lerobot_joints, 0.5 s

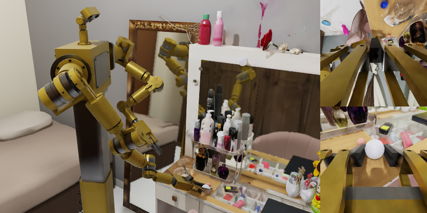R joints -59 92 19 -24 -84 24 138, 592 -92 140, 77 43 -47, 49 -87 0, 39. L joints 27 89 58 -108 8 92 44, 328 25 287, 68 -47 -57, 57 82 0, 0. Camera 479 -1436 1104, -9 93 -34, 99 10 0
{"right_j1.pos": -59.1, "right_j2.pos": 91.7, "right_j3.pos": 19.0, "right_j4.pos": -23.9, "right_j5.pos": -83.5, "right_j6.pos": 24.2, "right_j7.pos": 138.0, "right_grip.pos": 43, "left_j1.pos": 27.4, "left_j2.pos": 89.3, "left_j3.pos": 57.7, "left_j4.pos": -108.3, "left_j5.pos": 8.2, "left_j6.pos": 91.9, "left_j7.pos": 44.4, "left_grip.pos": 0}

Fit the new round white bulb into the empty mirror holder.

{"right_j1.pos": -60.2, "right_j2.pos": 88.3, "right_j3.pos": 20.8, "right_j4.pos": -31.5, "right_j5.pos": -74.8, "right_j6.pos": 24.8, "right_j7.pos": 127.5, "right_grip.pos": 36, "left_j1.pos": 27.4, "left_j2.pos": 89.3, "left_j3.pos": 57.7, "left_j4.pos": -108.3, "left_j5.pos": 8.2, "left_j6.pos": 91.9, "left_j7.pos": 44.4, "left_grip.pos": 0}
